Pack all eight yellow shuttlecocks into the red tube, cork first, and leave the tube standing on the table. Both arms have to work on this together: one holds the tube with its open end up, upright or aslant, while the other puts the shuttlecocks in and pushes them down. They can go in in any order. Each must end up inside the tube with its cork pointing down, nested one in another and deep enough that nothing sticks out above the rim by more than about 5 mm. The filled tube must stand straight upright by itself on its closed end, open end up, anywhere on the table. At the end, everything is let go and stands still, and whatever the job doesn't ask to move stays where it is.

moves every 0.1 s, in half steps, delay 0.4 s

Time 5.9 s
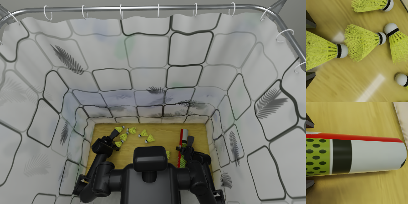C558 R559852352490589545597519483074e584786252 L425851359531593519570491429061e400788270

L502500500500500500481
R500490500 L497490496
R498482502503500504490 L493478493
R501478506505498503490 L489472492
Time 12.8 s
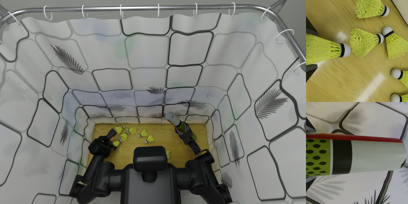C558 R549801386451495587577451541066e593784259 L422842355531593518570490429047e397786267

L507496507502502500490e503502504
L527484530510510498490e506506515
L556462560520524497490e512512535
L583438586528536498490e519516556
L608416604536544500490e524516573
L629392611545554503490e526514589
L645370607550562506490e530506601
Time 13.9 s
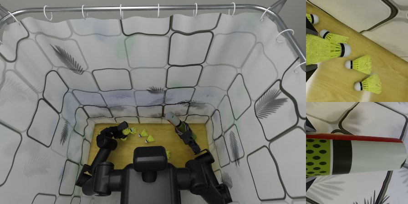C558 R549801386450494587577451541066e593784259 L448822379541585532537517409047e403789284

L636352515561566541490e537450616
L620366501562560545490e533442606
L604384492558552547490e532436596
L585400486554544546490e529434582
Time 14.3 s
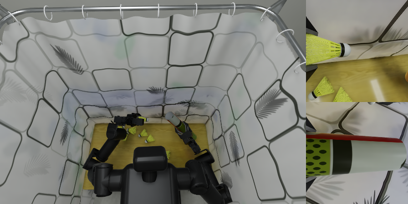C558 R549801386450494587577451541066e593784259 L475795392546578542493550414047e409787304

L567420485547536543490e525438567
L549438488540528536490e520446551
L535456492531518528490e516458536
L519474495519510517490e510474523
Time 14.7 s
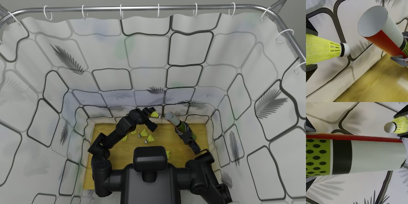C558 R549801386450494587577451541066e593784259 L501766393542572556439568459047e416775326

L510490496507504507490e504488510
hold
hold
hold
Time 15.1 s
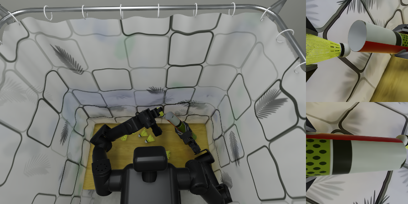C558 R549801386450494587577451541066e593784259 L509756391537566566420559486047e420766336

hold
L520498501
L541498502
L548510498
L544524497e514484514
L540536496e504484512
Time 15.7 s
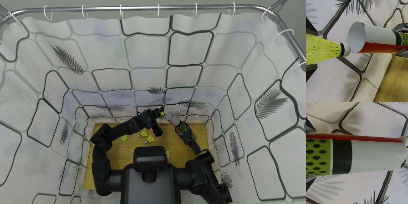C558 R549801386450494587577451541066e593784259 L511755391536565568418556489047e421765337

L532540495
L525538494
L523534492
L514522496500502500534e499492504
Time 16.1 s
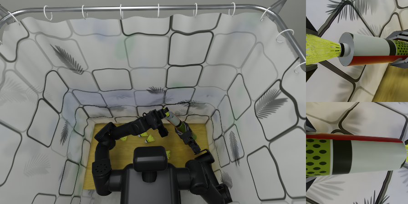C558 R549801386450494587577451541066e593784259 L520757390536564567419557489047e427764339

L508512499500502500534e491482509
L487472470500500502528
L473442433500500500509
L484452450
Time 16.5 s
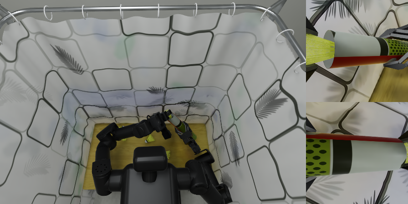C558 R549801386450494587577451541066e593784259 L525764389536564567418557490050e428764339

L496482485e491488506
Le493488505
hold
hold
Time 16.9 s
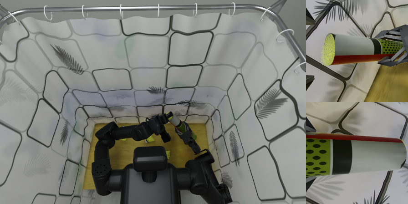C558 R549801386450494587577451541066e593784259 L523758382536565567418556490080e427761341

hold
hold
hold
L504508497501502504500e500498502
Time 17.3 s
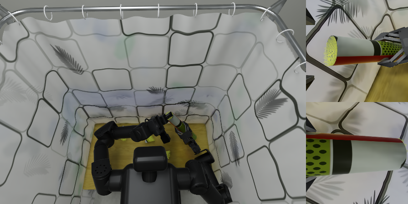C558 R549801386450494587577451541066e593784259 L522757381536564567418556490080e426760341

L517526491504510514500e505494505
L534556484508522525500e509488509
L547586474512534537500e514482512
L543616467513542546500e519476515
L533642462513546555500e521470517
L508662462510550563500e521466519
L480674463507552568500e521464517
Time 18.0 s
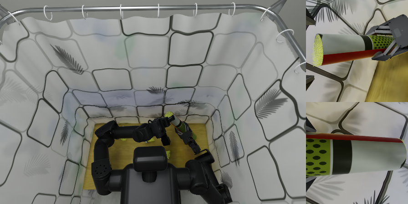C558 R549801386450494587577451541066e593784259 L527765379536566566411546502080e427758342

L445676472505550568500e519464515
L414670481503546568500e514466514
L388650494498540565500e514466512
L377622503495532559500e512468510
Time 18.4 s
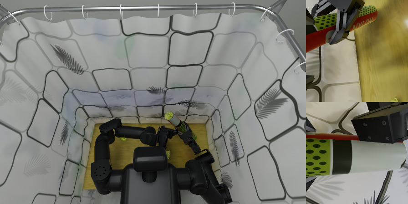C558 R549801386450494587577451541066e593784259 L532794371530574560407508537080e430752345

L381592513498524551500e509472509
L403562513498516541500e509480507
L437534510498510525500e507488503
L475512506500504510500e502494502
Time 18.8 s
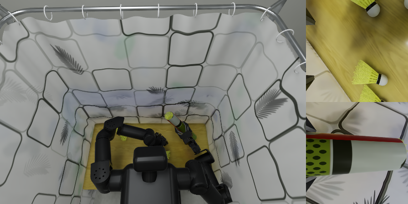C558 R549801386450494587577451541066e593784259 L514826366512585552429471564080e433746348

L495502505
L501500504
hold
hold
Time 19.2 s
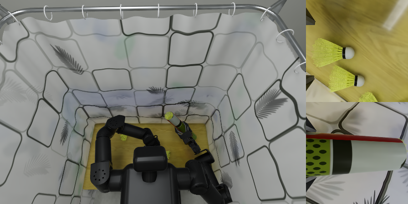C558 R549801386450494587577451541066e593784259 L498838367497587549445458572080e434743349

hold
L498518514494498501500
L498536527488496502500
L497548533492498501500
L497550531e510540488
L496534515e500540488
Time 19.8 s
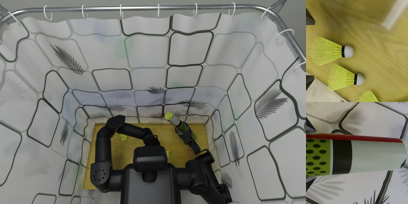C558 R549801386450494587577451541066e593784259 L498838368496587549445457572080e435743349

L499528508
L502526514
L500520510
L500508502500500500460e499518494
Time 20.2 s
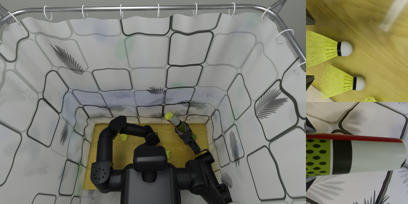C558 R549801386450494587577451541066e593784259 L497847374495589546446459574080e438746348

L502502500500500500460e495514495
L502502500500498500460
L500500502500498500477
L500500500500500500480
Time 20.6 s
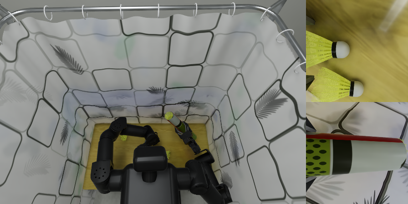C558 R549801386450494587577451541066e593784259 L497851376495589545445460573075e439750347

L500500500500500500480
L500500500500500500480
L501474492
L502448486
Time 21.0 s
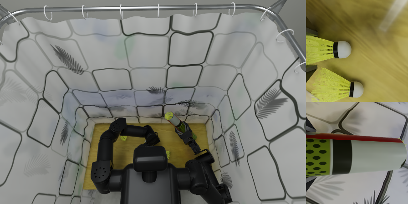C558 R549801386450494587577451541066e593784259 L497851376495589545445460573048e438751346

L503458493
L500484500
Le493506497
hold
hold
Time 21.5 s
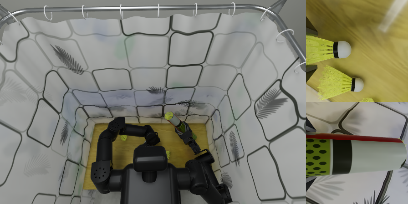C558 R549801386450494587577451541066e593784259 L497846374495589545445460573048e437750347

hold
hold
L514498498501500494490e495508497
L550488486504498477490e486524490
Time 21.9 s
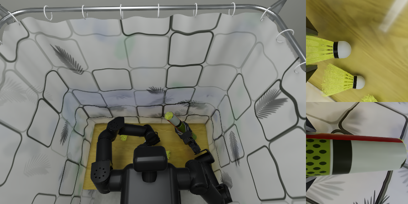C558 R549801386450494587577451541066e593784259 L497845374495589545445460573048e436750347

L599468470511494456490e474546478
L630434465514486437490e464566465
L635388470518476420490e454578453
L611336495522464407490e444582440
L561296515525456403490e440582427
